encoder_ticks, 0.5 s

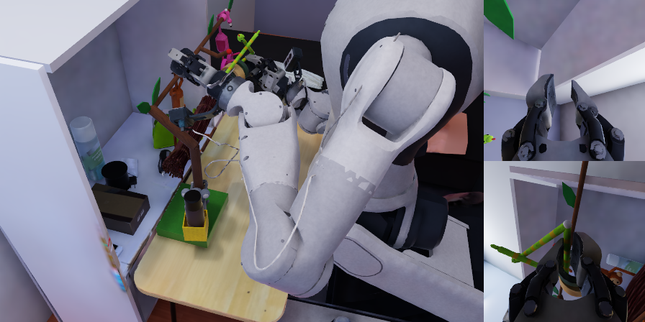R joints -120 -71 65 -112 -19 -24 -53, 360 -216 337, 88 -27 39, 37 -14 -92, 9. L joints 66 -49 -26 -128 -55 -31 45, 437 62 487, 93 -30 24, 1 65 76, 20. Camera 53 802 957, 22 -69 -69, -95 -30 0
686,1239,2788,770,1827,1772,1441,9,2799,1487,1747,588,1425,1698,2565,20

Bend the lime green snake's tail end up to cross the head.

725,1216,2794,714,1960,1931,1523,0,2799,1486,1747,588,1425,1698,2565,21
